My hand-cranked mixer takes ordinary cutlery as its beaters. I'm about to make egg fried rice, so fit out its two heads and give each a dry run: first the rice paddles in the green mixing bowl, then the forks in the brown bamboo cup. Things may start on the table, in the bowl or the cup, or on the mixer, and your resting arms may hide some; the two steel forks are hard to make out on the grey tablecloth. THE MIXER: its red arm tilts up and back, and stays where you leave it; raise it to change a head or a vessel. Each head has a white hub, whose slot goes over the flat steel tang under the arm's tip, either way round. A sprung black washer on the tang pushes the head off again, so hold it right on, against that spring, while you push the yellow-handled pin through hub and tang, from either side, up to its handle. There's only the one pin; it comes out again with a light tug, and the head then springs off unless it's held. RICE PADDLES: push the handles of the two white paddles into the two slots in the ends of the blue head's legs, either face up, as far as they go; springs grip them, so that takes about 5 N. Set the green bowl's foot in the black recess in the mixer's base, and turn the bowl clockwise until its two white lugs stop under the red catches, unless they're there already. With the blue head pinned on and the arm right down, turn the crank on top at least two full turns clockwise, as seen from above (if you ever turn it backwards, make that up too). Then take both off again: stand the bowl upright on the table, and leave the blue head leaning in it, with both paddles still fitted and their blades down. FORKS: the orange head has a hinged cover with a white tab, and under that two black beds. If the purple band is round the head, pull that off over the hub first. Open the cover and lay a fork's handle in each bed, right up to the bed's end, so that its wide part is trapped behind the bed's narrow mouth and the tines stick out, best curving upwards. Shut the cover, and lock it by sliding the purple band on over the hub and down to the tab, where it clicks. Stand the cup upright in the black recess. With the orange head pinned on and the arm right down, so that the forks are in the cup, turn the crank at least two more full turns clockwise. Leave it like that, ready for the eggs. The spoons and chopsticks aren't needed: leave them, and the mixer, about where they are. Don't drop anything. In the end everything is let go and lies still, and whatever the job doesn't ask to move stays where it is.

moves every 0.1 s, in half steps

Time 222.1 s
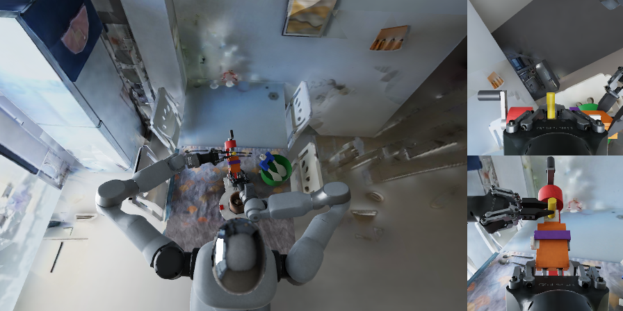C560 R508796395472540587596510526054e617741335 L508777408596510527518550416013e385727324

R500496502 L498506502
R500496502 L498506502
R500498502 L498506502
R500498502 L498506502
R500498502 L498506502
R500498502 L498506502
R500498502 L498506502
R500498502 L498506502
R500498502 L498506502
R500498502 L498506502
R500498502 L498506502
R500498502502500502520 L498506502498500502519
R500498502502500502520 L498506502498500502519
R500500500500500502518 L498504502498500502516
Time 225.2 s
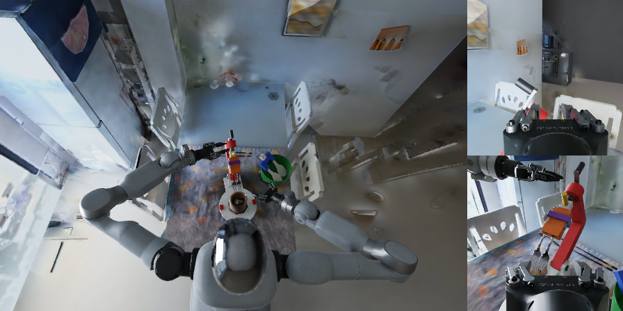C560 R534791368430543557565505576072e650730268 L500764412588518544545495411037e377722312

R579508485502470494500 L499486518468484491500
R577508485504470494500 L501484516470484489500
R575508485504468494500 L501486514468484489500
R571508485502468494500 L501488514470486491506
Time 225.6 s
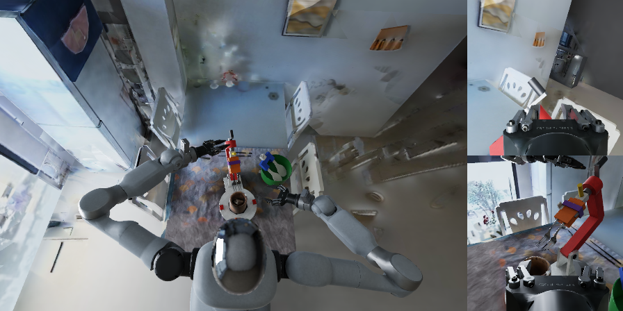C560 R545793362420544540546502589072e650731259 L499762416584522549554473420037e377721312

R566506489502474494500 L503488512474488493506
R550504496504482496500 L502492508482492495500
R526500503502492498500 L502492510478490495500
R510500508 L501492516470486493500
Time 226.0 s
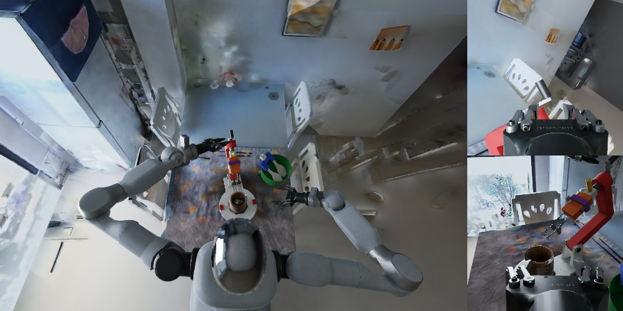C560 R554795359416547529533501594072e650731259 L499760419581528552559454433043e378720313

R502496506 L503486518468486491500
R502496504 L499488520468484491500
R502496504 L499494512482490497500
R502498504 L500494510486494497505
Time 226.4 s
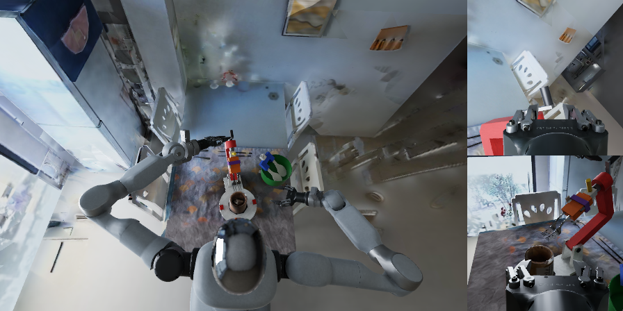C560 R555795359416547529533501595072e650731259 L499758421578533553561441447043e379718315

R502498504 L499498512480490495505
L499492514480490495500
L499492512480492497500
L497494514478490497500
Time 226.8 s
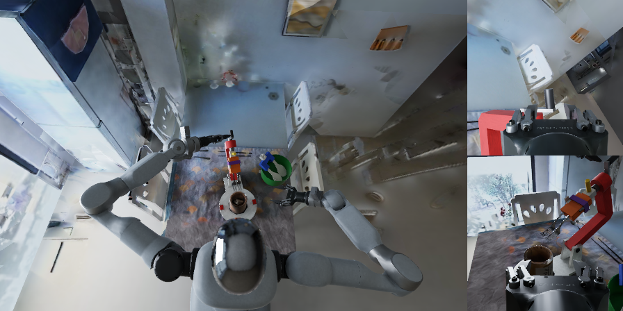C560 R555794360416547529533501594072e650731259 L499757424575540553562431464047e381716316

L499492516480490495500
L500496508490494496500
L498500504
hold
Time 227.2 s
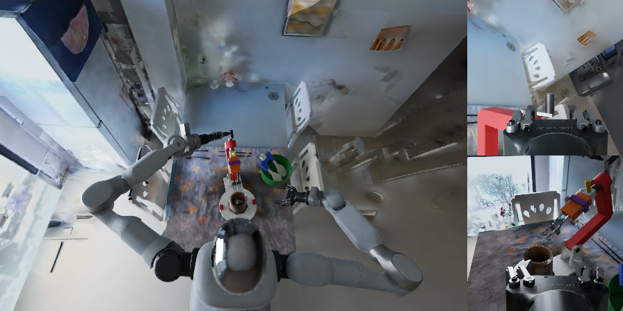C560 R555794360416547529533501594072e650731259 L498756425574541553562427471047e382715318

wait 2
L519512513
L537524526
L537526524498502502487
L521518519498500502487
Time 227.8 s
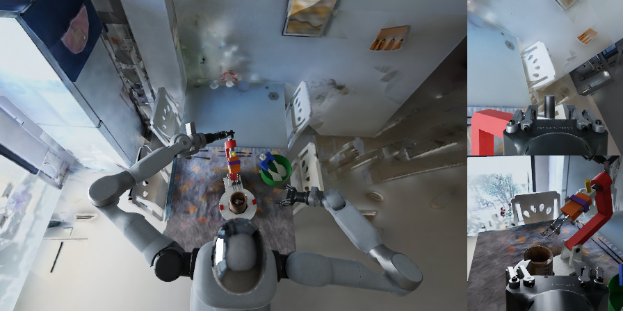C560 R555794360416547529533500594072e650731259 L504759429574542552562427470041e386715323

L511510514500500500490
L510508508
L502506506500500500465
L502504504500500500465
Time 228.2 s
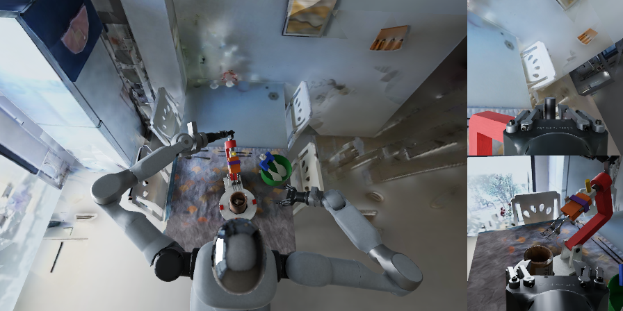C560 R555794360416547529533500594072e650731259 L506760430574542552562427470022e387715325

L500502502500500500475
L502500502500500500481
L500502502500500500481
L500502500500500500481
L507492474510502500490
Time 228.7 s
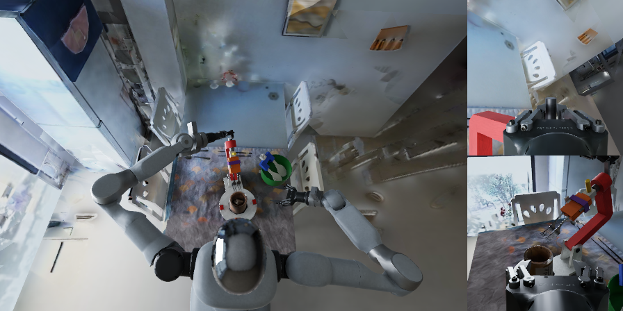C560 R555794360416547529533500594072e650731259 L506761430574542552562427470019e387715325

L512482445522504499490
L521478429522508499490
L527480423522512499490
L528482417522512499490
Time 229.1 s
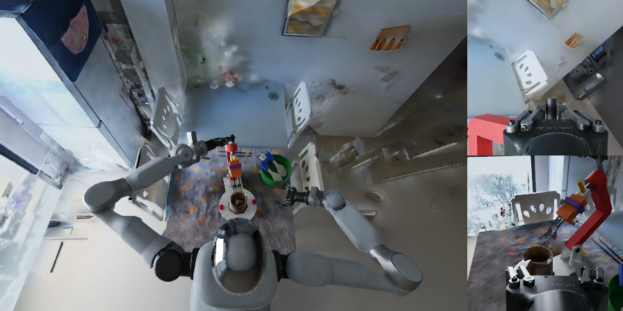C560 R555794360416547529533500594072e650731259 L507757420576532557561434456019e381718318

L527486421520510499490
L526490419520512499490
L526494415524512501490
L525496421520512501490
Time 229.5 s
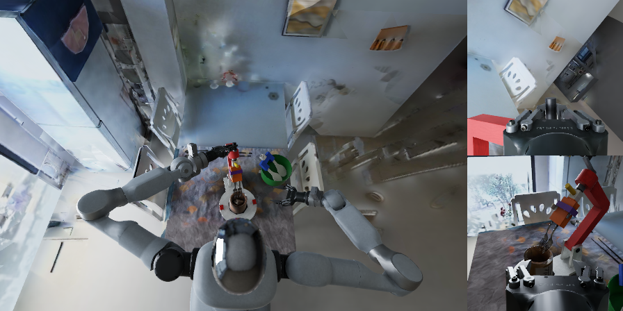C560 R555794360416547529533500594072e650731259 L510755406579523557559443443019e377720311

L525502421520512501490
L524506419522512501490
L523508421520510501490
L523512421520510501490
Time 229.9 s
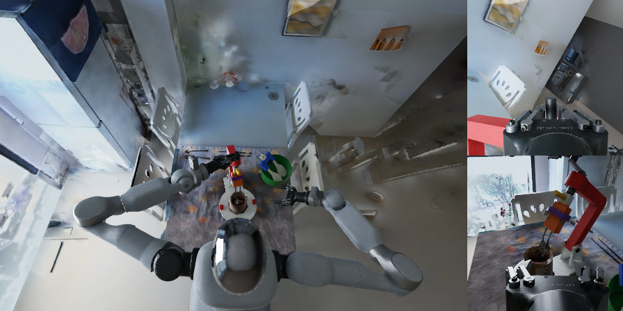C560 R555794360416547529533500594072e650731259 L514755393582515556555454431019e374723306

L522516419520512503490
L521518425518512503490
L519522427518510503490
L519526423520510503490
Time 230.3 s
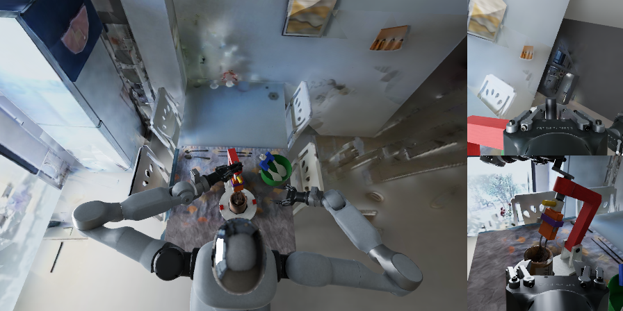C560 R555794360416547529533500594072e650731259 L517757379585508552551467421019e372725303

L515526429518510503490
L515532431518510505490
L515536431520510507490
L513534437518508505490
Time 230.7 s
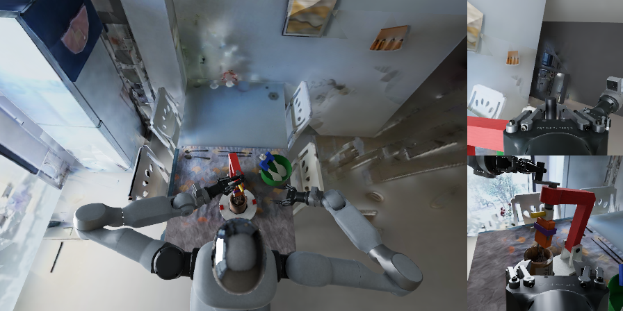C560 R555794360416547529533500594072e650731259 L520763366588503547546483413019e372727302

L510532450514508503490
L508530458512506503490
L507528466510504506490e507490516
L505524472508504504490e507486518
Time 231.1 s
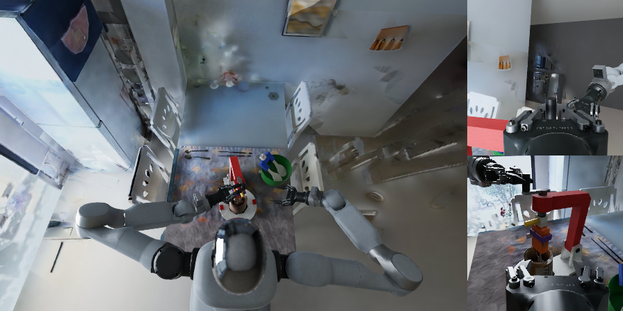C560 R555794360416547529533500594072e650731259 L522767358590501543543492410019e373728303

L503520480506504504490
L503516484504502504490
L501514488504502502490
L501514488504502502490
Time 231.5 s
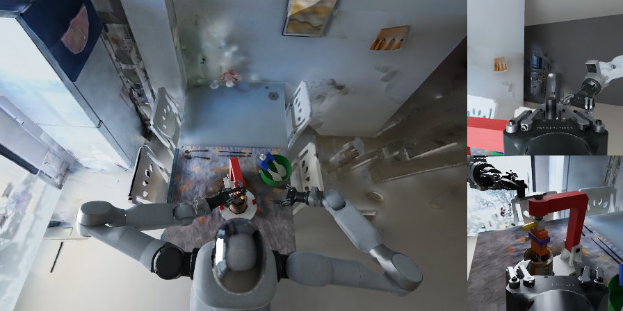C560 R555794360416547529533500594072e650731259 L522769355591500541541497409019e373727305

L501514488
L502514490504500502490
L502512490e507492514
L502510494e505490512
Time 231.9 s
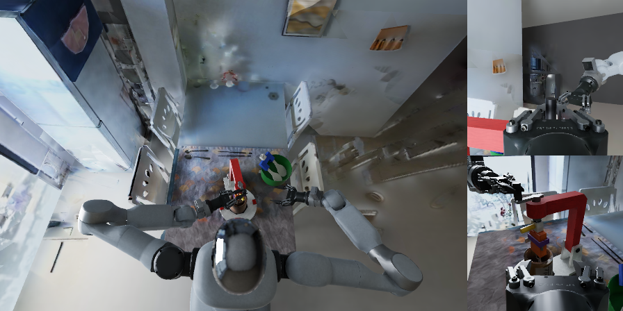C560 R555794360416547529533500594072e650731259 L523771353591499541541499409019e374727307

L500506498
L500506498
L500506498
L500506498
L500506498
L500506498
L500506498
L500504498
L500504498
L500504500
L500504500
L500504498
L486504495
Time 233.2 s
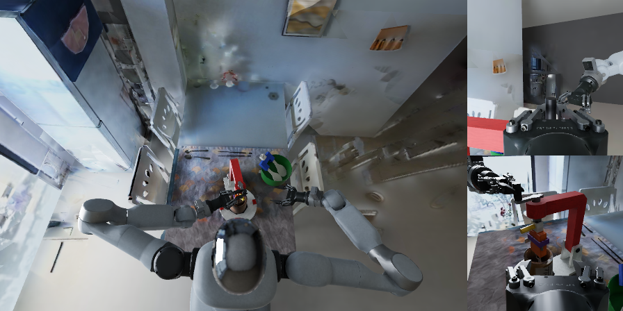C560 R555794360416547529533500594072e650731259 L522771353591499541541499409019e374727306

L472504491
L454504500
L442504509
L441504527
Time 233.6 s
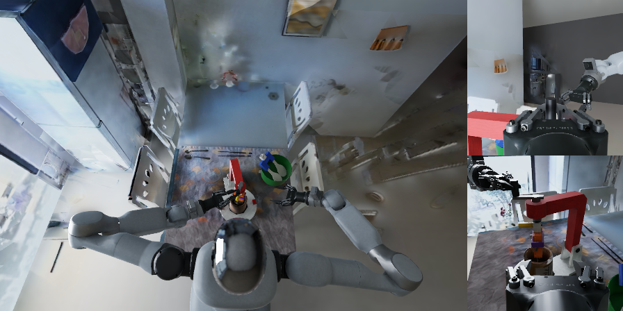C560 R555794360416547529533500594072e650731259 L515771353591499541541499409019e369727294

L448504540
L458504556
L467506570
L482506583
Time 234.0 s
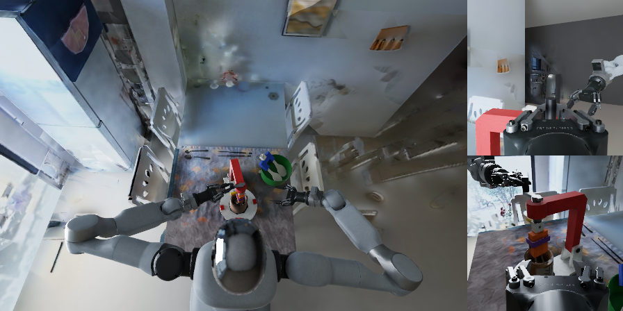C560 R555794360416547529533500594072e650731259 L507771360592499540540498408019e368727290

L499506578
L521506563
L534506555
L548506540
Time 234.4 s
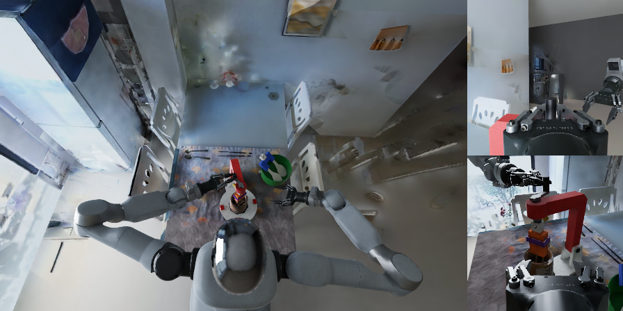C560 R555794360416547529533500594072e650731259 L511771374591499541541499409019e373724304

L555506528
L558504509e531508557
L562504497e530510551
L557504477
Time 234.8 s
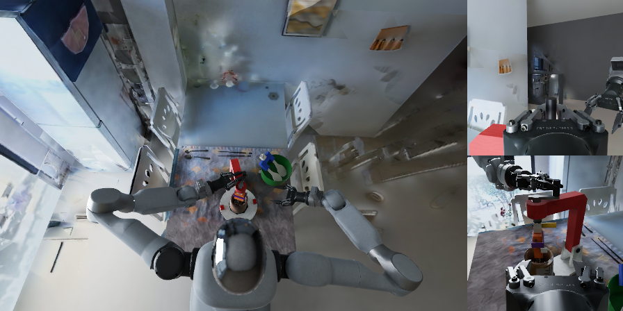C560 R555794360416547529533500594072e650731259 L524771376591499541541499409019e380725317

L553504466
L538504452
L529504441
L513504433
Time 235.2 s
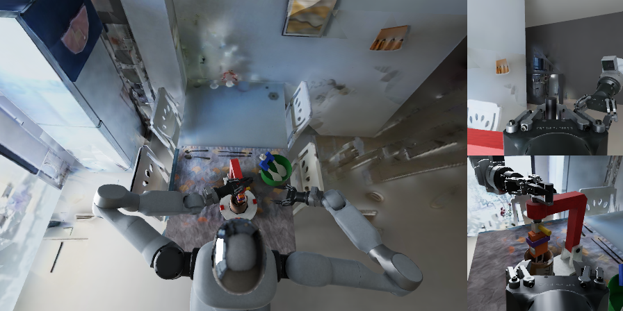C560 R555794360416547529533500594072e650731259 L531771369591499542542500409019e383726322

L501504426
L479504437
L465504443
L452504456
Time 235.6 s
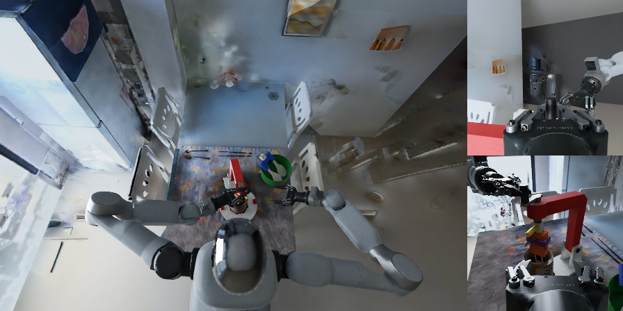C560 R555794360416547529533500594072e650731259 L527771355591499541541500409019e377727313

L445504468e456492416
L439504487e458492408
L436504499
L439504517
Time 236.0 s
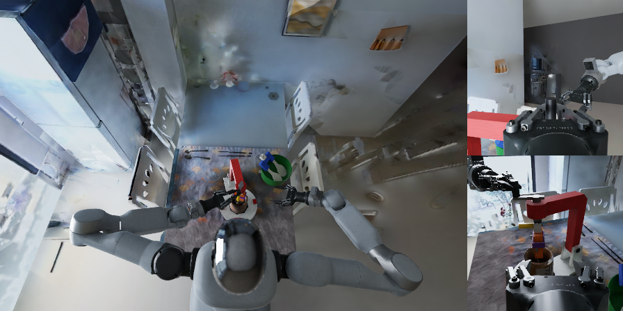C560 R555794360416547529533500594072e650731259 L514771353591499541541499409019e370727296

L445504530
L458504544
L464504554
L477504571
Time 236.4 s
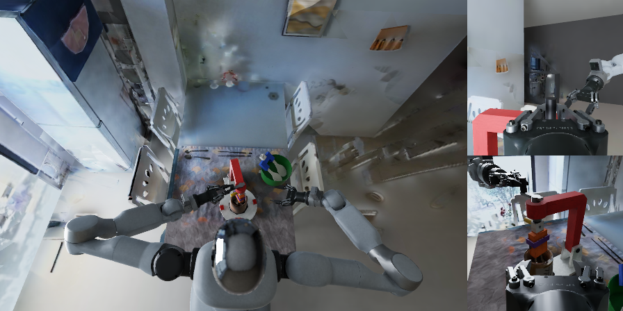C560 R555794360416547529533500594072e650731259 L507771361592499540540498408019e369727291

L491504578
L515506565
L529506559
L544506546
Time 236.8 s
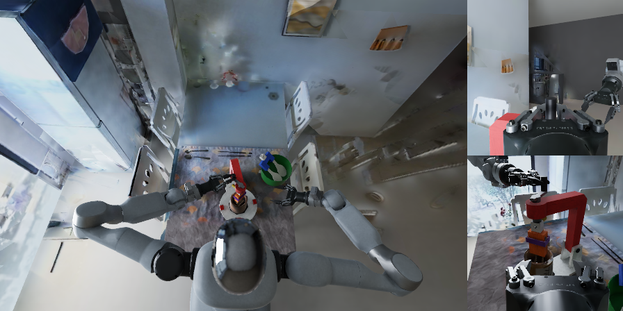C560 R555794360416547529533500594072e650731259 L511771374591499541541499409019e373724304

L552504536
L557504518e531508559
L560504505e530512553
L559504485
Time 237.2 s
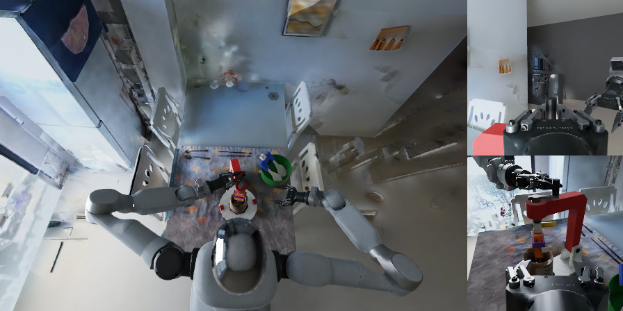C560 R555794360416547529533500594072e650731259 L523771376591499541541499409019e380725316

L555504474
L542504458
L534504450
L519504439
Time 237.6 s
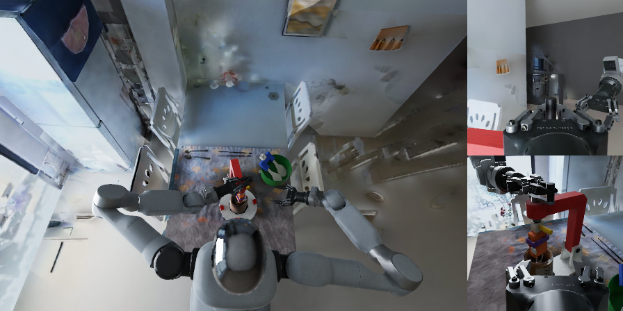C560 R555794360416547529533500594072e650731259 L531771368591499542542500409019e383726321

L509504430
L487504433
L473504437
L458504452
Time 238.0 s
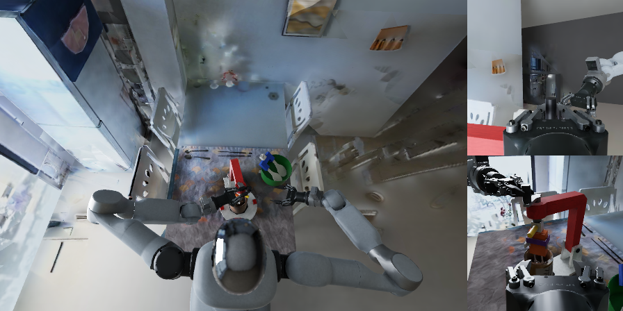C560 R555794360416547529533500594072e650731259 L529771357591499541541500409019e379727317

L448504462
L439504479
L436504493
L438504513
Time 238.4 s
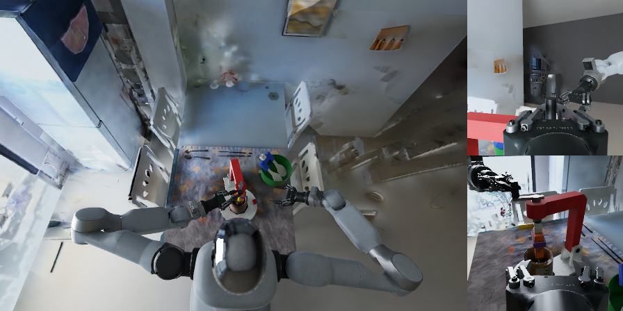C560 R555794360416547529533500594072e650731259 L517771352591499541541499409019e371727298

L443504527
L455504534
L466504538
L479504531
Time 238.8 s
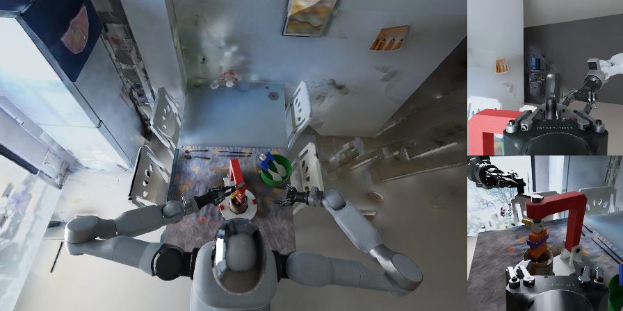C560 R555794360416547529533500594072e650731259 L509771357592499540540499408019e368727289

L483504531
L489504523500498502523
L495504514500500502523
L496500506502500502520
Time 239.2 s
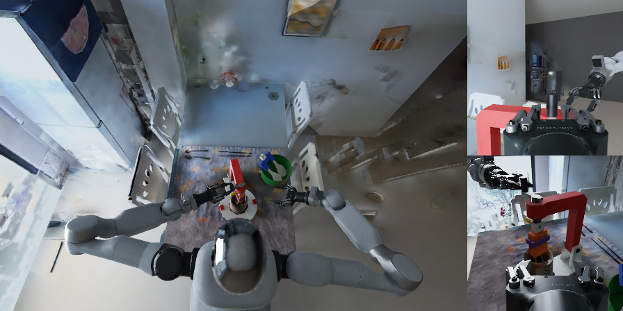C560 R555794360416547529533500594072e650731259 L507773360592501540540498408037e368727289

L500490504504500500507
L498488504
L500488504
L500490502
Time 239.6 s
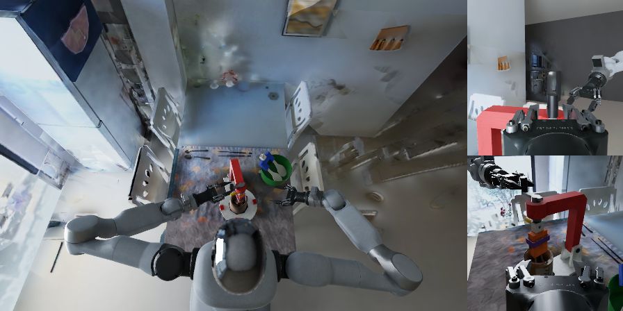C560 R555794360416547529533500594072e650731259 L507773360591501540540499409041e368727288

L500494502
L473494489
L445494476
L453500482
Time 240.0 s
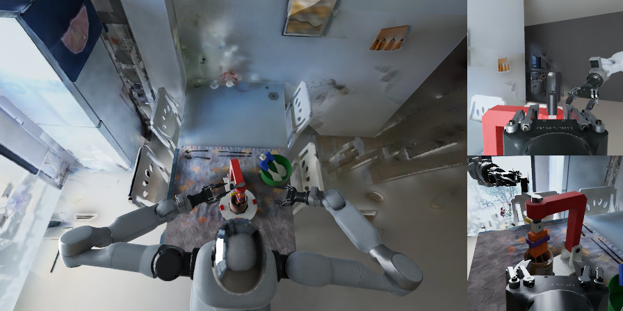C560 R555794360416547529533500594072e650731259 L501771358592500540540500408041e366730277

L461488484
L461478480
L459474486
L480484493
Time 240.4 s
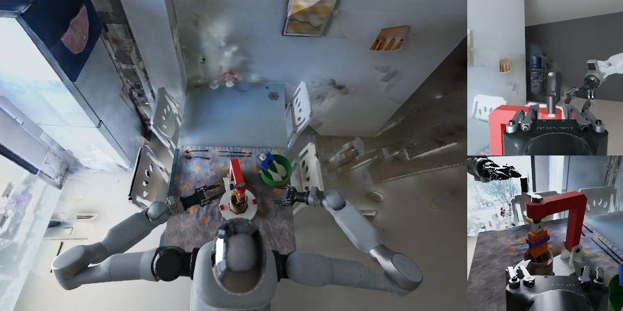C560 R555794360416547529533500594072e650731259 L493768354592501540540500408041e366734260

L473470489
L457452480
L468462489
L492484498
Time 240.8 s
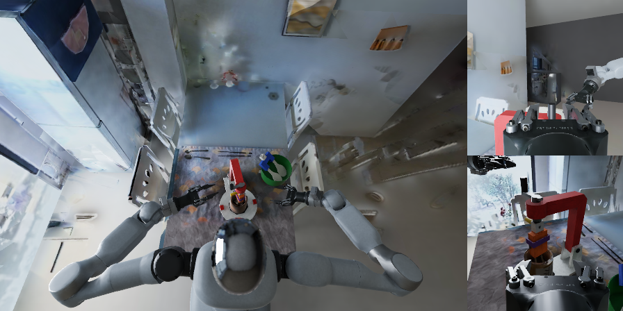C560 R555794360416547529533500594072e650731259 L487762352591500541541500409041e368737249

hold
hold
hold
hold
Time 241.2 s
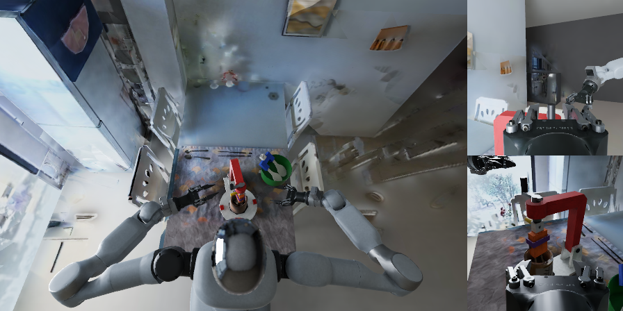C560 R555794360416547529533500594072e650731259 L488762352591500540540500409041e368737249

hold
hold
hold
hold
